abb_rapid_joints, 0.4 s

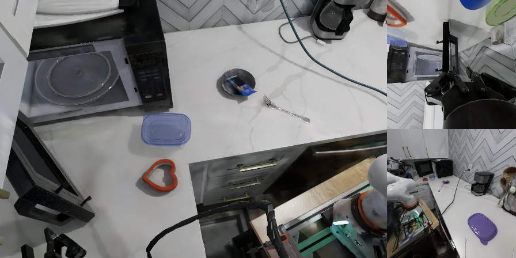R joints -57 -59 109 -67 -4 131 71, 810 -249 248, 26 -84 -47, 96 29 2, 35. Camera 560 -94 756, -20 -44 -87, -91 42 0
MoveAbsJ [-56.7,-59.3,108.9,-67.3,-3.8,130.9,71.3], vmax, fine, tool0;
g_MoveTo 35.0;

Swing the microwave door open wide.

MoveAbsJ [-46.2,-52.9,104.5,-81.5,-5.9,133.7,69.7], vmax, fine, tool0;
g_MoveTo 83.6;
